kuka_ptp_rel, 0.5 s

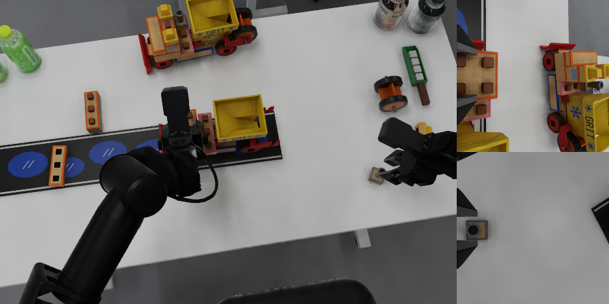R joints -83 -75 117 -108 -51 34 22, 375 -341 84, 17 29 -94, 85 -52 0, 27. L joints -26 22 -38 -97 75 47 61, 525 87 123, 65 -2 -76, -3 -100 0, 45. Camera 140 51 1113, 30 -5 -95, -16 -99 0

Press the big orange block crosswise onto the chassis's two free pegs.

R: GRIP(28.4)
L: PTP_REL {A1 0.22, A2 0.02, A3 -0.29, A4 0.36, A5 -0.64, A6 -0.53, A7 -0.69}
L: GRIP(0.0)
